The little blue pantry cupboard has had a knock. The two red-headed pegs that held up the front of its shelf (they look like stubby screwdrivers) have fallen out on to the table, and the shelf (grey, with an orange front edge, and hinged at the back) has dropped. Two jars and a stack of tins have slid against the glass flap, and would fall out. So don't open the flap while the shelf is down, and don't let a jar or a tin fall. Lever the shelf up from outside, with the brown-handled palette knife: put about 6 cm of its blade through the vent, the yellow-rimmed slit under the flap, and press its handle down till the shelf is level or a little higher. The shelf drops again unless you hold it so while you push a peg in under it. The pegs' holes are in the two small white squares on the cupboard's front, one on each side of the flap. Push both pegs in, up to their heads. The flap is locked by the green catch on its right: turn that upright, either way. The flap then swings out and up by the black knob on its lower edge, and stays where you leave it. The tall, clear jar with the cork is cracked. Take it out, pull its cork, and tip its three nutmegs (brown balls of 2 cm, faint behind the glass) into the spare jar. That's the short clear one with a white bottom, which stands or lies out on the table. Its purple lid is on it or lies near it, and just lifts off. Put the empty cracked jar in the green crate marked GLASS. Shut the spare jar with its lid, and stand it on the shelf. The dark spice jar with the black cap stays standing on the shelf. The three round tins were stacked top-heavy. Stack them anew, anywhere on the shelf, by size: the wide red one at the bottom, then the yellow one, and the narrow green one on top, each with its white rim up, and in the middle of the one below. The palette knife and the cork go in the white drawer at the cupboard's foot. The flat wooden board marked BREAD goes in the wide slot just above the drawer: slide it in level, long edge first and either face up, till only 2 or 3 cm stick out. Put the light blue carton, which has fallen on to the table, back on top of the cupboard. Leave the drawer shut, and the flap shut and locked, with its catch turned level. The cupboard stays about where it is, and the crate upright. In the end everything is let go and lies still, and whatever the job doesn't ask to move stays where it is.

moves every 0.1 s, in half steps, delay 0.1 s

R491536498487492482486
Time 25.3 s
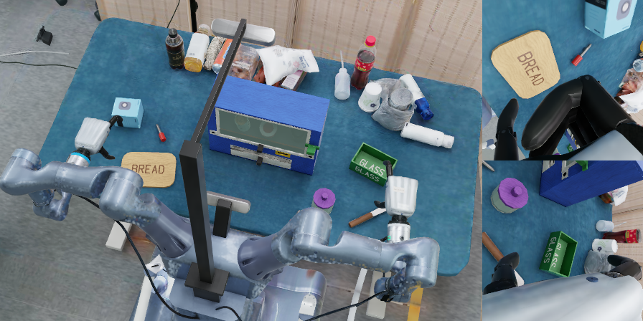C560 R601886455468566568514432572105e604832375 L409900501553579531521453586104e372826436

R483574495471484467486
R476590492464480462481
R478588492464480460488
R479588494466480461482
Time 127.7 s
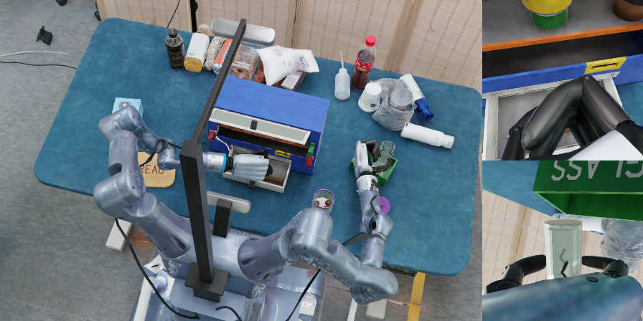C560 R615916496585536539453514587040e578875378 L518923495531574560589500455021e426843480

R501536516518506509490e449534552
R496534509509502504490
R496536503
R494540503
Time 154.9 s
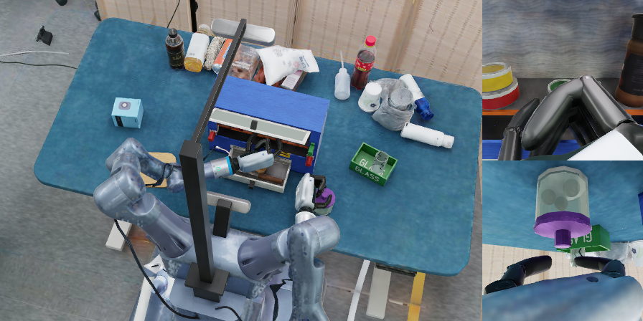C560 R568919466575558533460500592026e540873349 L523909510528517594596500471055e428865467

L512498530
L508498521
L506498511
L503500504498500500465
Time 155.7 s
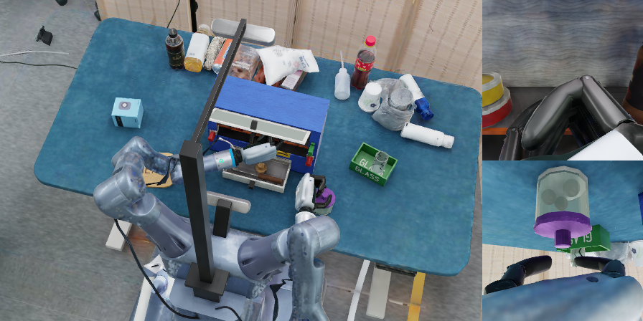C560 R568919466575558533460500592026e540873349 L525908515529518594596500471036e431864468

L500500500500500500488
hold
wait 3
L500484500
L500468500
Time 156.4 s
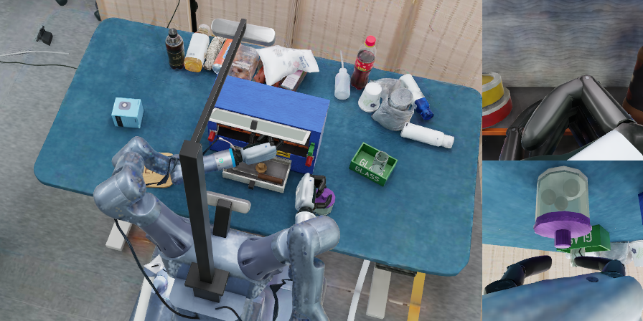C560 R568919466575558533460500592027e540873349 L525908515529518594596500471036e430863469

L499458504
L497458505
L496458503
L497458505
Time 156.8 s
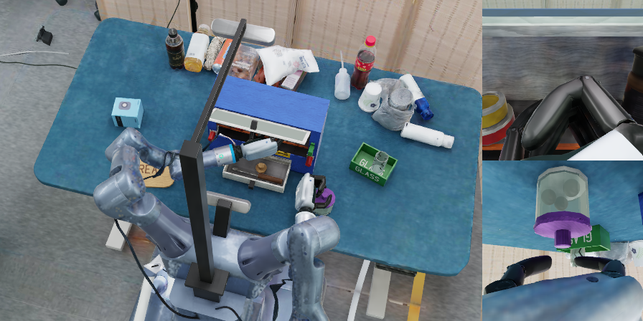C560 R568919466575558533460500592027e540873349 L525899515529518594596500470036e426858472

L499476504
L499492504
L479500508504498499490
L456498516506498497490
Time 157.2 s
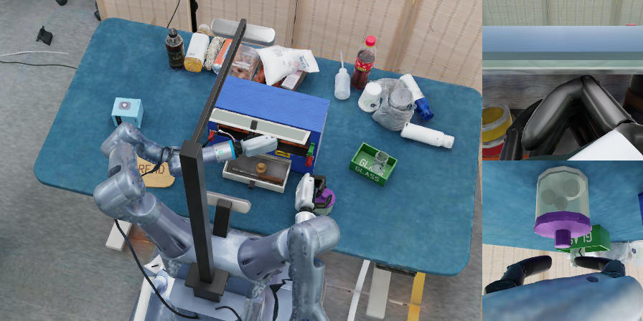C560 R568919466575558533460500592027e540873349 L524896515529517594596500471036e423856473

L445500522508500499490
L445498520510500498490
L446498518510500498490
L446498518509500496490
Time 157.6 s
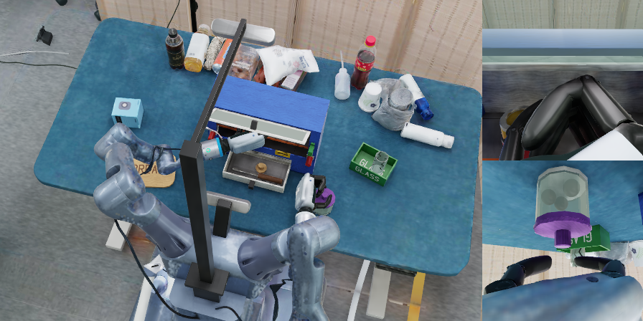C560 R568919466575558533460500592027e540873349 L513896519529512595596500471036e419856472

L447498520509500496490
L446500518510500498490
L471500507
L492500501
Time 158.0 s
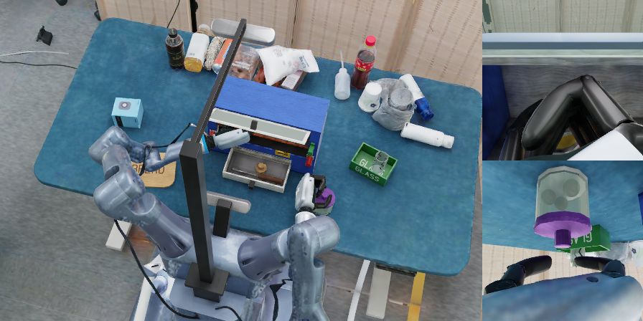C560 R568919466575558533460500592027e540873349 L503896523528506596596500472036e417857471

L502504498
L500510498
L502508498
L502506498
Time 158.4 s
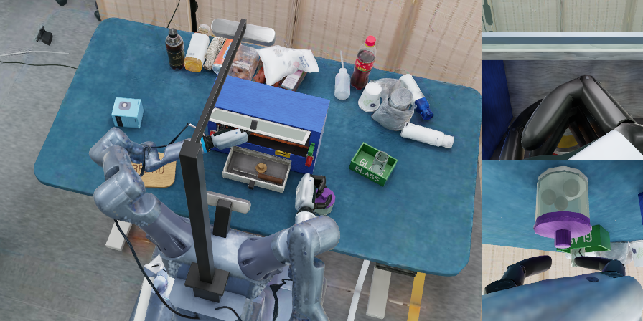C560 R568919466575558533460500592027e540873349 L503897523528505596596500472036e417858471

L499506494
L499506492
L498506490
L498506490
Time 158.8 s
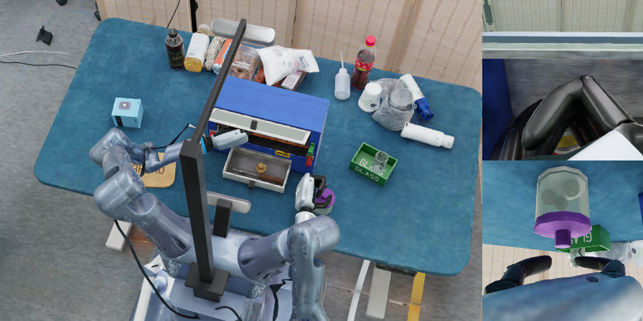C560 R568919466575558533460500592027e540873349 L503897522528505596596499472036e417858470

L499506492
L499506496
L500506498
L500506498
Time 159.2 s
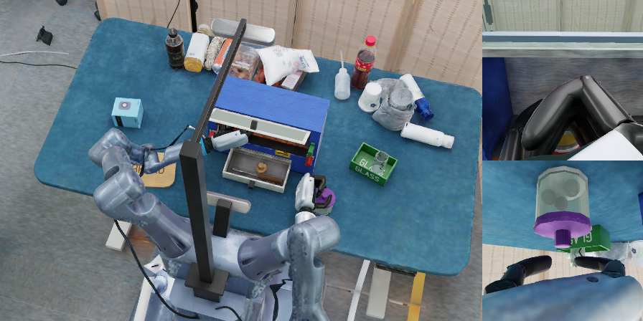C560 R568919466575558533460500592027e540873349 L503897522529505596596499471036e416858470

L500506498
L500506498
L500506498
L500506498
L500506498498500500523
L500506498498500500523
L500504498498500500513
L500496500500500498505
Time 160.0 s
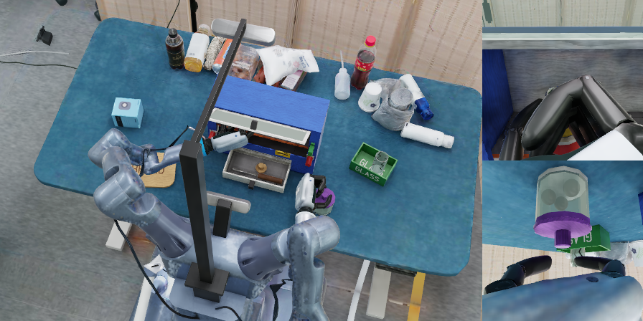C560 R568919466575558533460500592027e540873349 L503898521529506596596500471046e416858470

L500496502
L498494502
L500494500
L500494500
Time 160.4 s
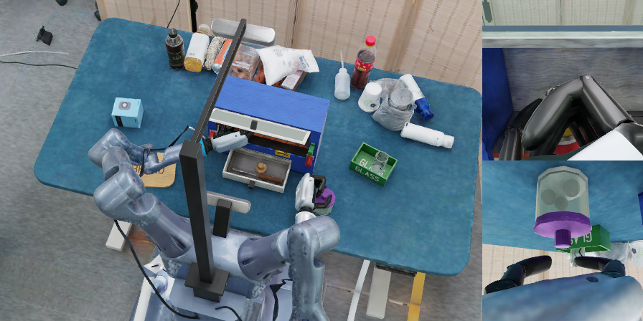C560 R568919466575558533460500592027e540873349 L503898521529506596596500471047e416858470

L500494500
L500494500
L500494500
L500494500
L500494500
L500496502
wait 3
R493502493503490493513 L499498492
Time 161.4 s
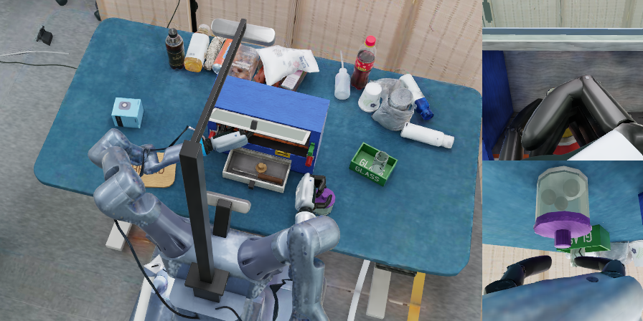C560 R568919466575558533460500592027e541873349 L503898521529506596596500471047e416858470

R487504484508480488513 L495498485
R484506479510474486519 L492500481
R484502481510474486515 L492502481
R479508473513464481531 L491502473
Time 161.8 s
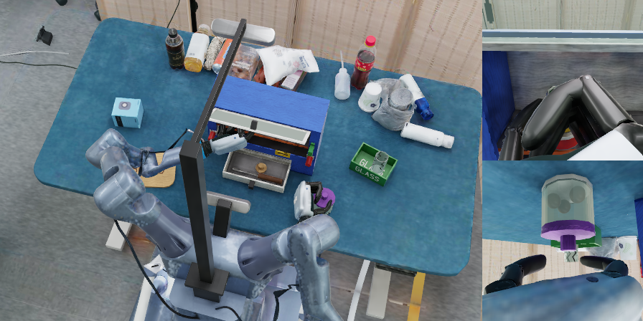C560 R565920462573549547447498585045e552871348 L502897518529506596596499471047e414858469

R473514464516452477526 L488502466
R476520468514460479517 L491504471
R478520480515470483509 L492504481
R477524486514474487509 L493500483
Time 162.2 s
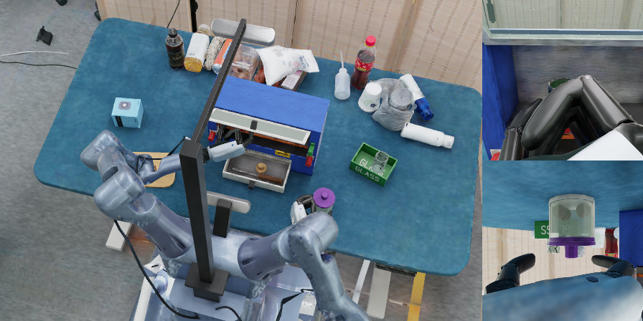C560 R561924456565535568428500569070e563870351 L500897513529506596596499471047e411858468

R477524486514476489507 L495500483
R486512492509486494505 L496502491
R492500501504496499500 L497502496
R499496504
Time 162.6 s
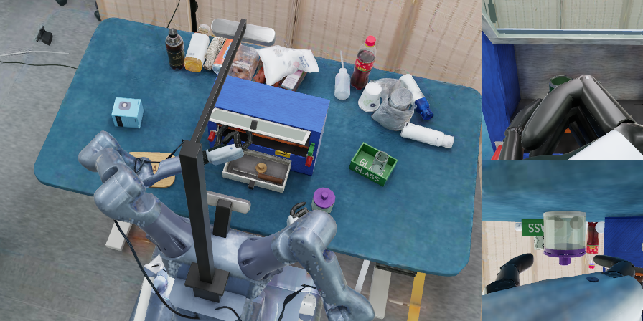C560 R558928453557526578419500559074e566875359 L500897510529506596596499471047e410858468

hold
hold
hold
R508504511
R517508523
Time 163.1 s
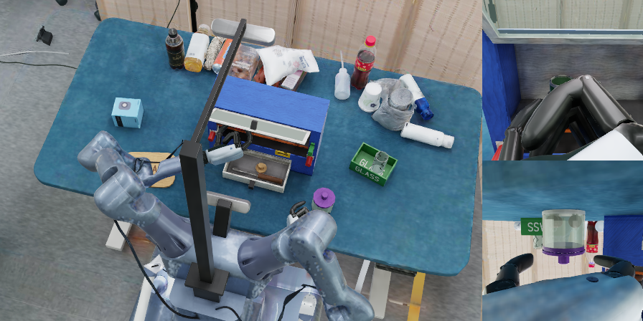C560 R559928454557526578419500559074e566875360 L499897510529506596596499471047e410857468

R520508529
R518506529
R518506529
R520506529
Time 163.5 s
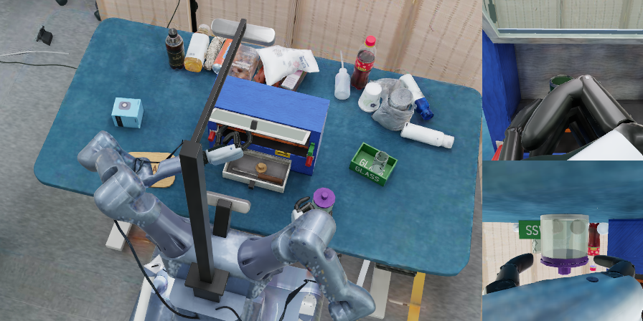C560 R562930459558526578420501559074e568877364 L499897510529506596596499471047e410857468

R514504522
R507502515
R501500508502498500468e511500514
R501500504502498500468e510498510
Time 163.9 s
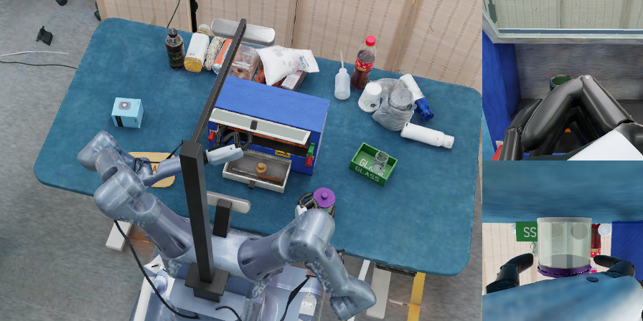C560 R565931463558525578420500559069e569878368 L499897510529506596596499471047e410857468

R498500500500500500485
R500500500498500500487
R500500500500500500487
R502500498500500500487
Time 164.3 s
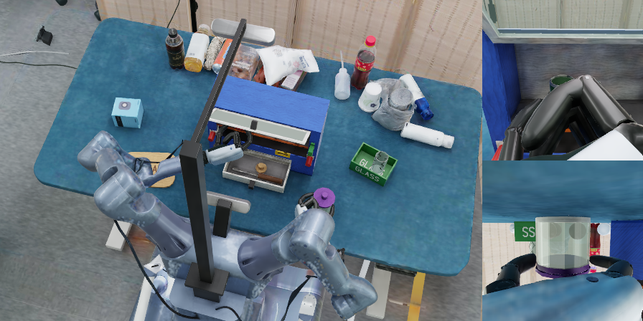C560 R565931463557525578419500559064e570878369 L499897510529506596596499471047e410857468

hold
hold
hold
hold
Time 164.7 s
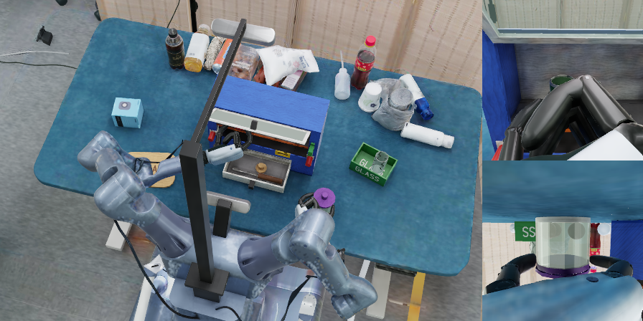C560 R565931463557525578419500559064e570877368 L499897510529506596596499471047e408857467

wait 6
R500480500 L468500483
R498458502 L435500467498502502500
R472446511500496500490 L414500475494502503500
R445448520500490498490 L411498490
R415446534500486498490 L447498498
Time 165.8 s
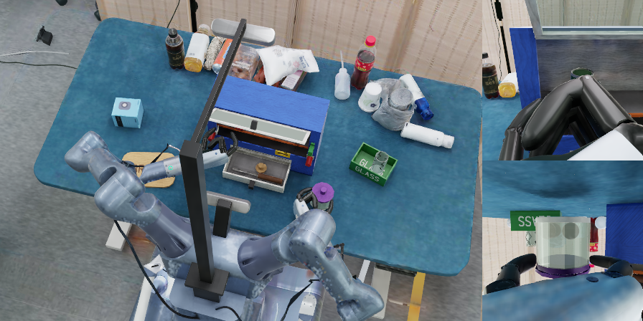C560 R559921466555526580418500557064e573873363 L484897505530509595595500470047e402854465

R404446542500486498490 L482498499
R400444551500484500490
R405446558500484500490
R407440570502482500490
